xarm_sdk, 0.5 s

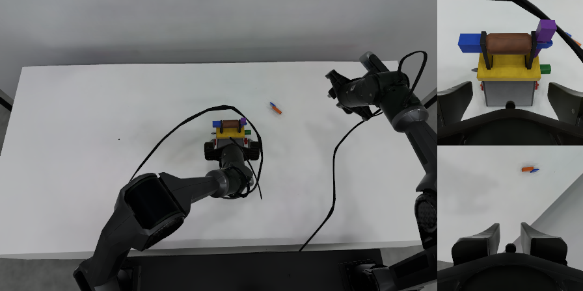R 439 -258 243, 43 6 -90, 66 66 35, 26. L 371 15 107, 71 0 -71, 0 -100 0, 98. Camera 20 38 954, 38 2 -93, -1 -100 -2
right.set_servo_cartesian([438.9, -258.2, 243.2, 158.5, 14.3, 129.6])
right.set_gripper_position(220)
left.set_servo_cartesian([371.3, 15.1, 107.1, 179.9, -45.1, 0.3])
left.set_gripper_position(839)

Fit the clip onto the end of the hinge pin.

right.set_servo_cartesian([462.9, -233.6, 217.6, 160.9, 17.3, 146.9])
right.set_gripper_position(299)
left.set_gripper_position(849)
